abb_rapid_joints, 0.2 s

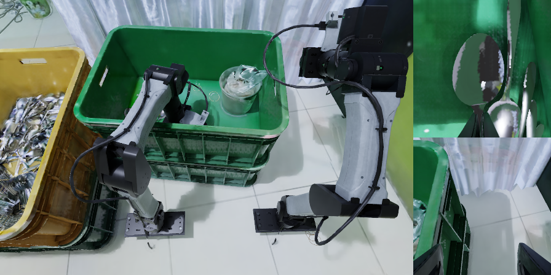R joints -4 81 117 -75 0 0, 330 -253 522, 78 -6 -62, -8 -100 0, 59. L joints -18 97 93 -89 8 94, 269 117 285, -8 -13 -99, -93 38 3, 5. Camera -120 33 941, 48 0 -87, -3 -100 -2
T_ROB_R: MoveAbsJ [-3.9,81.0,117.5,-74.8,0.3,0.2], vmax, fine, tool0;
T_ROB_R: g_MoveTo 59.0;
T_ROB_L: MoveAbsJ [-17.8,96.6,93.3,-88.7,8.3,94.2], vmax, fine, tool0;
T_ROB_L: g_MoveTo 4.5;

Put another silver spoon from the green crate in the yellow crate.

T_ROB_R: g_MoveTo 59.9;
T_ROB_L: MoveAbsJ [-16.2,92.5,101.8,-88.5,8.1,95.9], vmax, fine, tool0;
T_ROB_L: g_MoveTo 0.0;
